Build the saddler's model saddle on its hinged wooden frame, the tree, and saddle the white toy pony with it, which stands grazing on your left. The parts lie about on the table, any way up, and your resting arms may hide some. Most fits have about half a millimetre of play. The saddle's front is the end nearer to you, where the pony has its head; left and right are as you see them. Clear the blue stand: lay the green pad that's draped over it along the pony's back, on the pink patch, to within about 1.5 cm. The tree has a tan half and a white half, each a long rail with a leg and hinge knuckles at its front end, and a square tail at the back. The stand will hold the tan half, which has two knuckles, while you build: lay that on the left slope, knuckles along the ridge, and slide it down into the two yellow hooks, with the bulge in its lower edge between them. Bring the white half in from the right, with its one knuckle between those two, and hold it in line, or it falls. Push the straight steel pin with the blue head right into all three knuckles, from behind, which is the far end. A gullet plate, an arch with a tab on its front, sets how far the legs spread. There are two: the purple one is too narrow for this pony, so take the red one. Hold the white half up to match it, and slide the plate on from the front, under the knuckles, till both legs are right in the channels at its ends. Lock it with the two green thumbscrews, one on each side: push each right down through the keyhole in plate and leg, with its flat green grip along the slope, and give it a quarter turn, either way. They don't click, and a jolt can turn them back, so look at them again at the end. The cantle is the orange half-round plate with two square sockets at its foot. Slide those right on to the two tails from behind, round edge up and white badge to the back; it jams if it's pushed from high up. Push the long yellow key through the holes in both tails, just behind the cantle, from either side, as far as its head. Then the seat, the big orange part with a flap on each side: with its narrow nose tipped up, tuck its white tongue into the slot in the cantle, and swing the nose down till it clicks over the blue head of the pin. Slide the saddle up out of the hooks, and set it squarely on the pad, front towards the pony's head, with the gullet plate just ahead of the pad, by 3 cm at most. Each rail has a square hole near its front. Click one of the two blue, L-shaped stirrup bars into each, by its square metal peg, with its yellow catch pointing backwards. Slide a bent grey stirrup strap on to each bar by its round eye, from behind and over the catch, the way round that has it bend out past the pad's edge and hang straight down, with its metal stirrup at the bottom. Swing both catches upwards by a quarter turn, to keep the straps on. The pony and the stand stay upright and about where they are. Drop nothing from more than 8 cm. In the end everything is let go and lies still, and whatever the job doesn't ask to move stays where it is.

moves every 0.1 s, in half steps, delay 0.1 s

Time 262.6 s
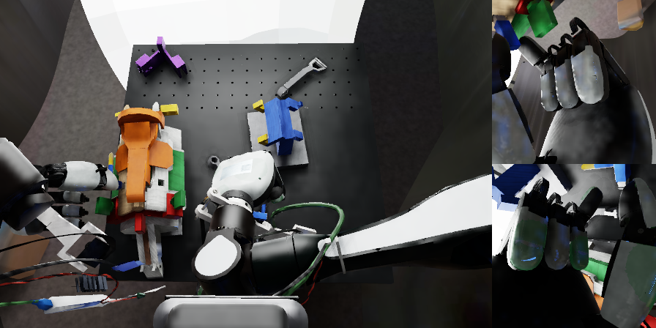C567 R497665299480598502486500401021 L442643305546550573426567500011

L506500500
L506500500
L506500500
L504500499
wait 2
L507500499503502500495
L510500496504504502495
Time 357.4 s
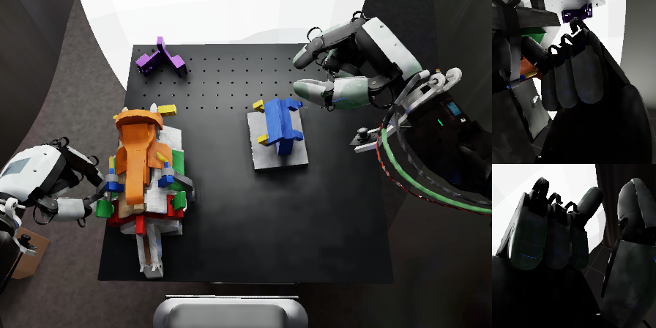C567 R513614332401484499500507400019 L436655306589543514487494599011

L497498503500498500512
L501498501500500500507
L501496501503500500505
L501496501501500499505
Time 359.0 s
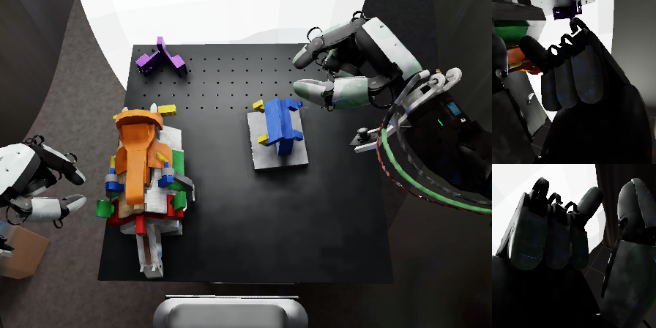C567 R513614332401484499500507400019 L428652305589543515486494599016

L499496501
hold
hold
hold
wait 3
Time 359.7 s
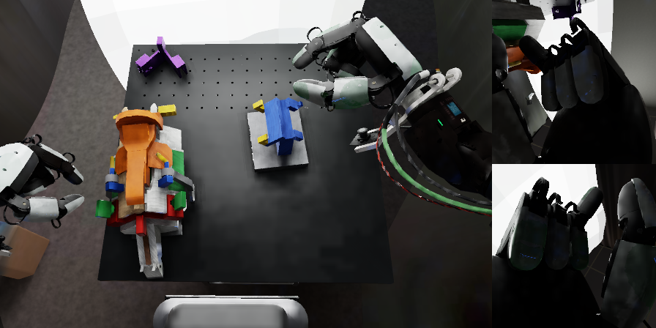C567 R513614332401484499500507400019 L428651305589543515486493599016

L487484498499500499506
L475472497499500496506
L477478502493506487507
L491488508485512476506
L500492514480516464508
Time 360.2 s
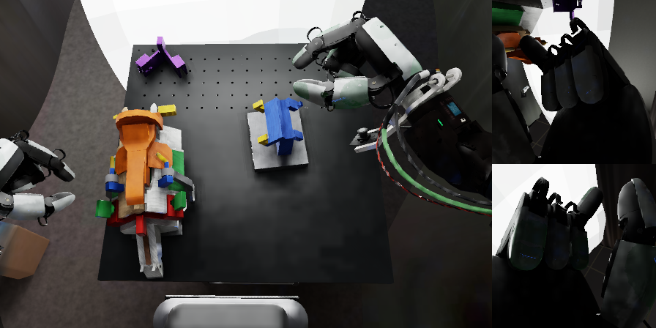C567 R513614332401484499500507400019 L426646305593534511488499599018

L501496518478514457507
L497498520477514458508
L495502518475514460507
L498502518480512464506
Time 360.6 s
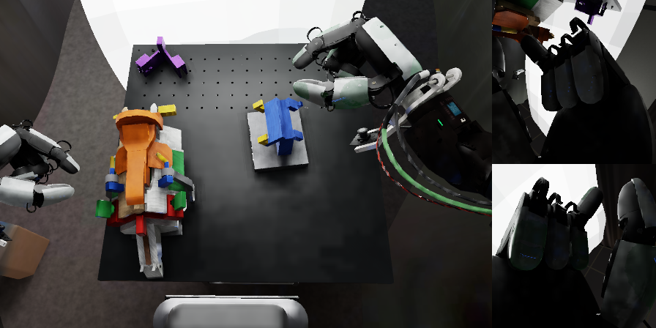C567 R513614332401484499500507400019 L428643307600504497502518598022

L501504516484512466506
L511508509488510473505
L517514506489506480505
L525512501495502489500
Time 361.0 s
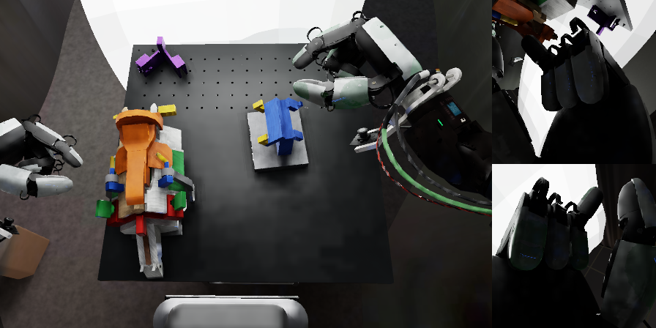C567 R513614332401484499500507400019 L428643309598482490515529595024

L530514496
L520506498
L510500499
hold
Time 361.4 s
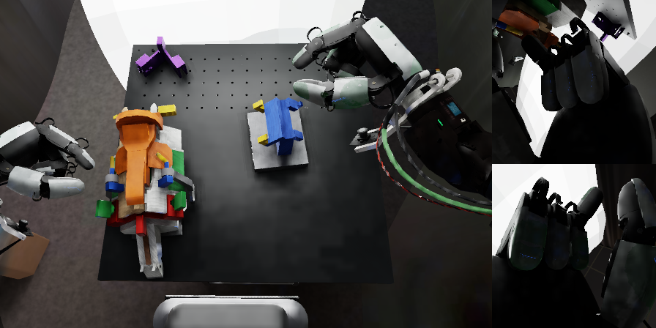C567 R513614332401484499500507400019 L432644309597479490516529594024

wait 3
L513502499
L521504496
L527504496
L528504498
